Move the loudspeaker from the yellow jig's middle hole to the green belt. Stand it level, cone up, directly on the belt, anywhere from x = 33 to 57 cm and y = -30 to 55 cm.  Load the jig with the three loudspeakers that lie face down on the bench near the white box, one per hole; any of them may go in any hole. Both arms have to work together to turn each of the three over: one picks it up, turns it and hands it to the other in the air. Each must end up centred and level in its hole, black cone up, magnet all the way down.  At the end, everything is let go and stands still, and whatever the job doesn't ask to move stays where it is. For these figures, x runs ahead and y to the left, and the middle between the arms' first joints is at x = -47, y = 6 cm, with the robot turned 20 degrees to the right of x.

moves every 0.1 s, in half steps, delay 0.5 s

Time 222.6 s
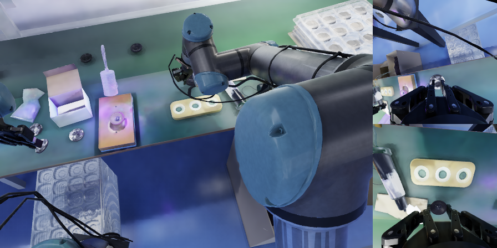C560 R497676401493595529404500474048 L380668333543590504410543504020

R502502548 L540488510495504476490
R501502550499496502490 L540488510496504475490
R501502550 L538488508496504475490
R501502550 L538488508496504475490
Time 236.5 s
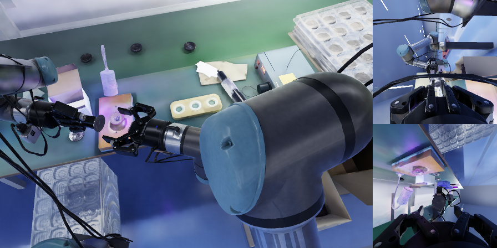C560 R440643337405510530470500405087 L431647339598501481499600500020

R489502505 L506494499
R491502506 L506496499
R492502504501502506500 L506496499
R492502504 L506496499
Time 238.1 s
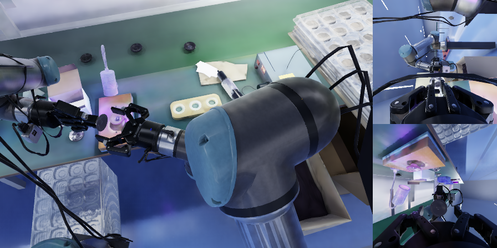C560 R435643338405500531469500405087 L433644338598501481499600500020

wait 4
R501498498500500500460
R504494495500500500460
R504494495500500500460
R504494495
R502492497502500501460
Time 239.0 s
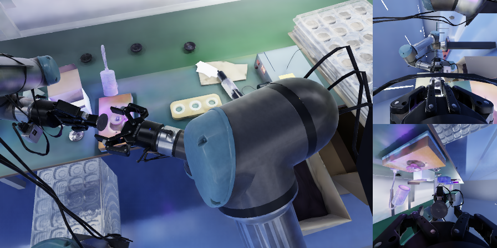C560 R434644338405500531469500405087 L434644338598501481499600500020

R501494498502500501460
R501494498502500501460
R500496500502500501460
R500496500502500501460
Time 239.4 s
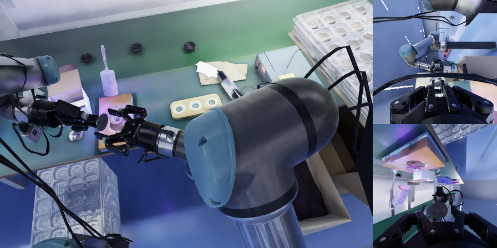C560 R435644338405501531469500405065 L434644338598501481499600500020

R500496500
R500496500
R500496500
R500496500
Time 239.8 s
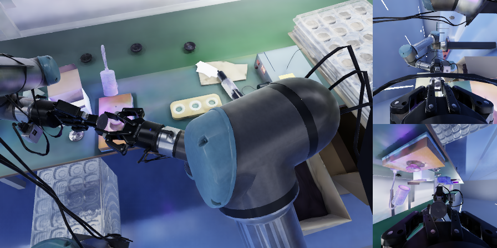C560 R435644338405500531469499405049 L434644338598500481499600500020

R500496500
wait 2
R500496500 L499502502501500498536
R500496500 L499500502501500498536
R500494500 L499500502501500498536
R500494500 L499500502500500500536
R510498500 L492502504500500500532
R521504498 L484504505500500500516
R532508501500498497490 L477506508
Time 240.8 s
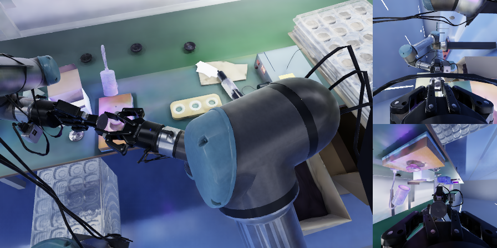C560 R435643338405500531469499405049 L434644338598500481500600500020

R539512504500496493490 L471510509500500503500
R541514508500496490490 L471510509499500504500
R541518512498494486490 L471514509502498511500
R540520517497494483490 L471516509503496517500
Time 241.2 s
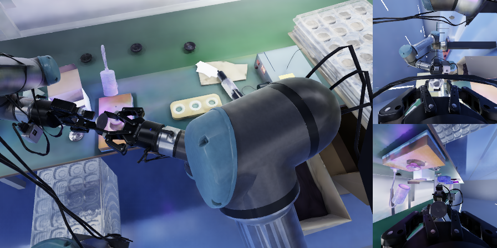C560 R435643338405500531469500405049 L433644338598500481500600500055

R537520520499494482490 L471518509503496520500
R535522523498492479490 L472518507504496525500
R534522525499492477490 L472520507504496528500
R533524526498490476490 L474520508503496530500
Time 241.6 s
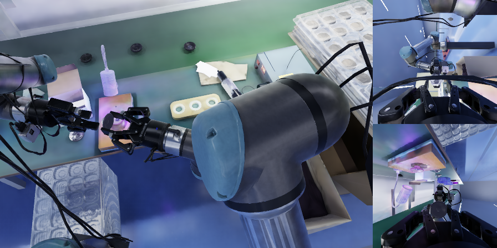C560 R439644338405502530470501405049 L431645339598501481499600500056

R533524526499490474490 L474522508504494532500
R534524528497490473490 L474522508505494534500
R533524526498490472490 L475524507505494534500
R533524526498490472490 L475524507506494536500
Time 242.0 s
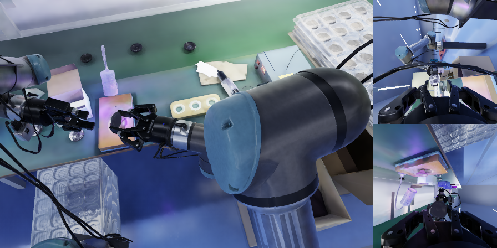C560 R444646340404509527473502404049 L427647340598509482491600501056

R533524526498488469490 L475526507506492539500
R534524525498488469490 L475526507506492539500
R534526525498488469490 L475526507506492542500
R534526525499488467490 L474526508508492543500
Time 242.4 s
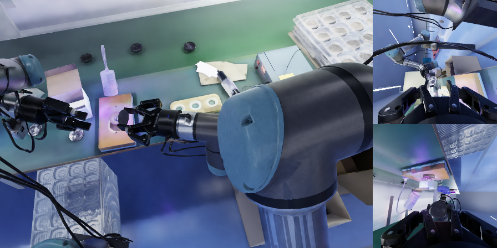C560 R448649344405520524477505403049 L424649341596522484478598503056

R535526526498488466490 L477524508507492545500
R535526526498488466490 L477524508507492545500
R534524528498486466490 L476524509507492545500
R534524528498486466490 L476524509507492545500
